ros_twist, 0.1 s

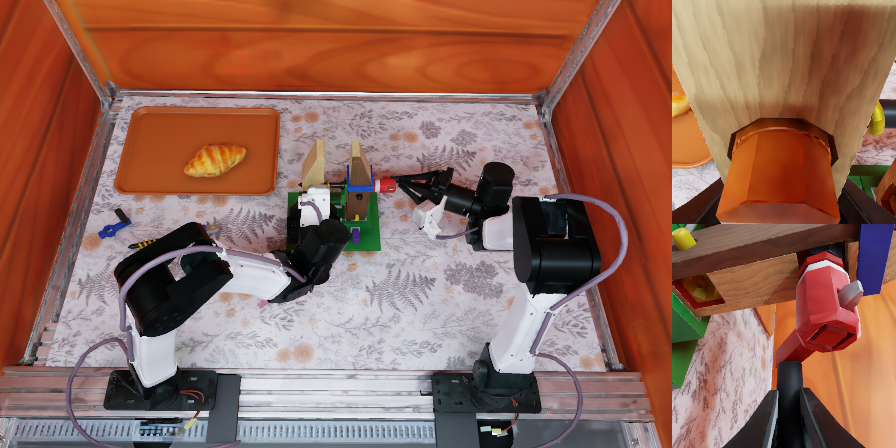R 403 -160 129, 42 90 -11, 23 1 97, 14. L 360 32 119, 96 3 -27, 3 -100 -2, 42. Camera -146 5 957, 48 -2 -88, 0 -100 3

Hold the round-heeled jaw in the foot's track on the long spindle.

right_twist: {linear: {x: -0.030, y: 0.002, z: -0.004}, angular: {x: -0.02, y: -0.06, z: 0.03}}
right_gripper: {position: 0.000}
left_twist: {linear: {x: 0.000, y: 0.000, z: 0.000}, angular: {x: 0.00, y: 0.00, z: 0.00}}
left_gripper: {position: 0.000}
